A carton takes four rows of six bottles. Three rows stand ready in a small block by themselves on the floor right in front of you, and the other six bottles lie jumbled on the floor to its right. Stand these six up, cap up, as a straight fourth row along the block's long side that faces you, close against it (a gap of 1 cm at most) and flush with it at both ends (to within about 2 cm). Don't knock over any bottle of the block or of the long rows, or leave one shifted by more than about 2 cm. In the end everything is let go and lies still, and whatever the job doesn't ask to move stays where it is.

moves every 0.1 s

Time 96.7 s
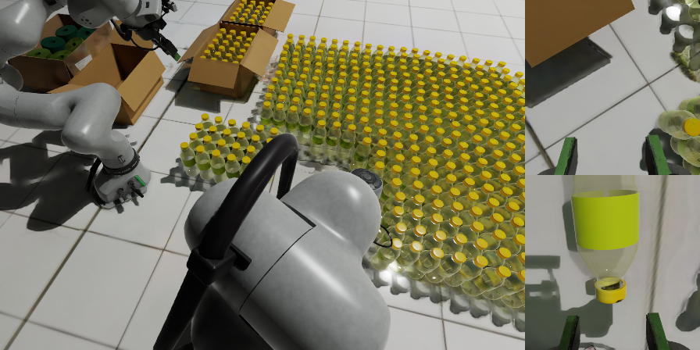C554 R556718339499600497598500482052e503573273 L420647490531589534571501430052e291631435

R498502500503499499500 L512497500501504498500
R498502500503499499500 L512497500501504498500
R498502499503499499500 L512497500501504498500
R498502499503499499500 L512497499501504498500
R498502499 L513497499501504499500
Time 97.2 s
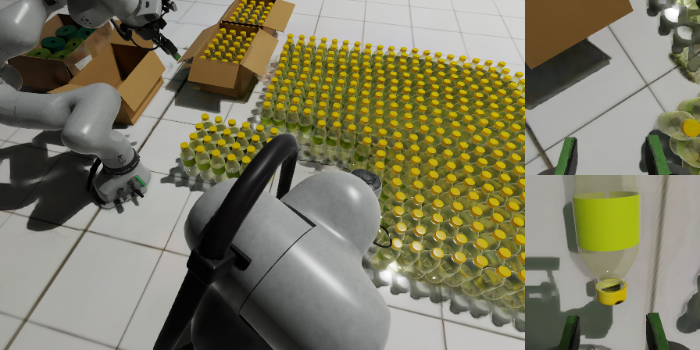C554 R555718340500600498598500482052e503573273 L420647490532589534571501430052e291630435

R499501499 L511498500501504499500
L509498500501503499500
L509498500501503499500
L508498500
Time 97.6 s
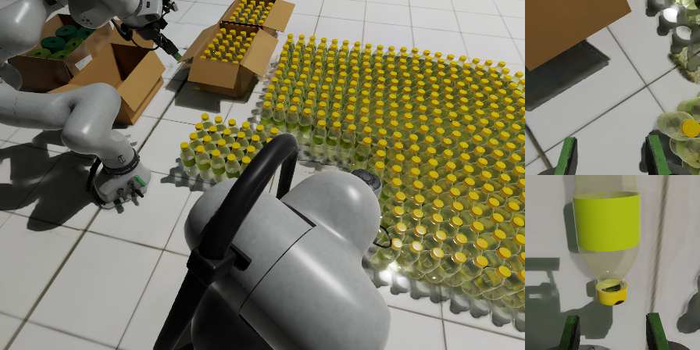C554 R555718340500600498598500482052e503573273 L421647490532588534570501429052e291630434

L508498500
R499501498 L508498500
R499500498 L508498500
R500499498 L508498500
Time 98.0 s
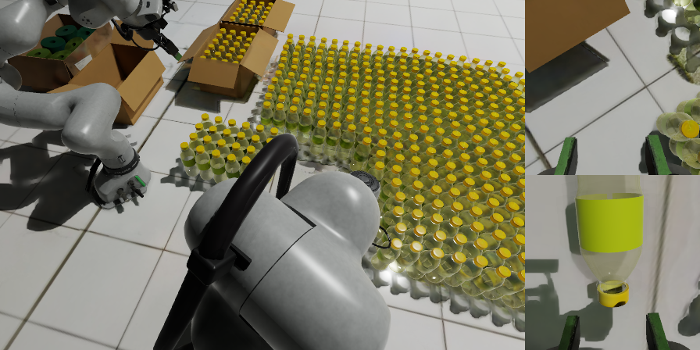C554 R555719340500600499599500483052e503573273 L421647490533588534570501428052e292630434

R501498498 L507499500
R501498498 L504500500
R501498498 L502501500
R501498498 L501500500
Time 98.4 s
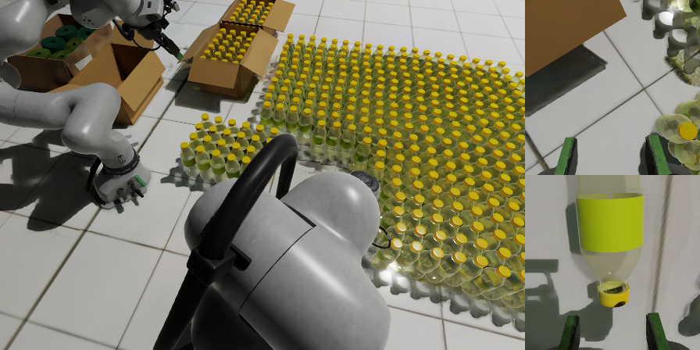C554 R555719340500600499599500483052e503573273 L422647490534588534569501428052e292628434

R501498498
R501498498
R500498499
hold
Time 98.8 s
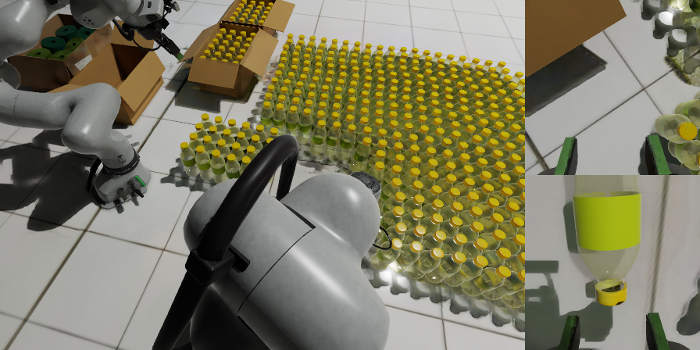C554 R555719339500600499599500483052e503573273 L423647490534588534569501427052e292628434

hold
hold
hold
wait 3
R500515500501500500500
